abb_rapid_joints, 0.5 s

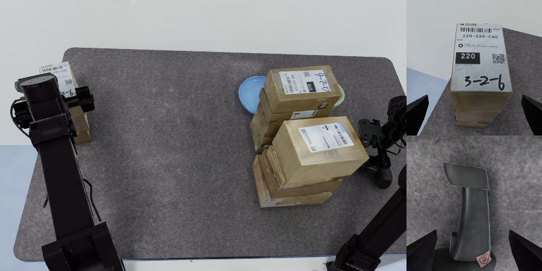R joints -27 113 89 -67 0 -102, 328 -472 81, -1 0 -100, 96 -27 -1, 72. L joints 21 80 72 -26 4 -1, 403 438 260, 79 23 -57, 31 -95 5, 90. Camera -116 189 911, 53 -14 -84, -8 -99 11
T_ROB_R: MoveAbsJ [-27.4,112.7,89.3,-66.8,-0.1,-101.8], vmax, fine, tool0;
T_ROB_R: g_MoveTo 71.8;
T_ROB_L: MoveAbsJ [20.7,79.8,71.6,-25.7,3.8,-1.3], vmax, fine, tool0;
T_ROB_L: g_MoveTo 89.5;

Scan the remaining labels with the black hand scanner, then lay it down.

T_ROB_R: MoveAbsJ [-27.5,115.2,84.1,-59.1,-0.1,-100.8], vmax, fine, tool0;
T_ROB_R: g_MoveTo 71.5;
T_ROB_L: g_MoveTo 89.9;
